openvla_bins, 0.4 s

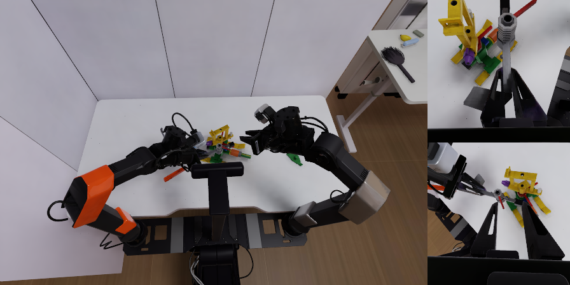R 100 -22 712, -66 -14 73, 70 -48 54, 30. L -29 44 820, 70 2 72, 44 78 -44, 10. Camera 921, 1 -49 -87

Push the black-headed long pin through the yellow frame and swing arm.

155 104 153 76 146 194 80 128 127 143 131 107 93 0
